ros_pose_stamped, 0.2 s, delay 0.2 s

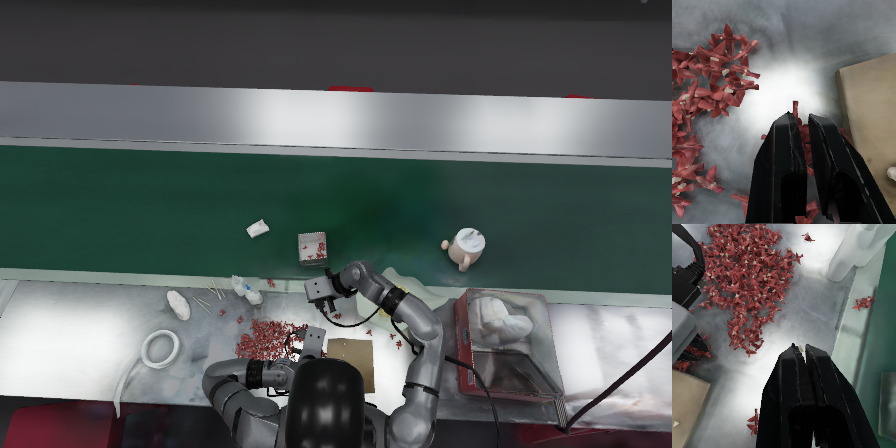R 293 77 136, -17 68 -71, 92 37 13, 3. L 191 61 18, 53 -8 -84, -17 -99 -1, 8. Camera 17 -5 1030, 49 3 -87, 6 -100 0
right_pose: {position: {x: 0.2935, y: 0.0768, z: 0.1359}, orientation: {x: -0.498, y: -0.779, z: -0.262, w: 0.277}}
right_gripper: {position: 0.0027}
left_pose: {position: {x: 0.1911, y: 0.0612, z: 0.0176}, orientation: {x: 0.956, y: -0.080, z: 0.280, w: 0.020}}
left_gripper: {position: 0.0079}

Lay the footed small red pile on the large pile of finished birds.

right_pose: {position: {x: 0.2935, y: 0.0770, z: 0.1359}, orientation: {x: -0.497, y: -0.779, z: -0.263, w: 0.277}}
right_gripper: {position: 0.0000}
left_pose: {position: {x: 0.1913, y: 0.0623, z: 0.0175}, orientation: {x: 0.957, y: -0.076, z: 0.280, w: 0.019}}
left_gripper: {position: 0.0000}
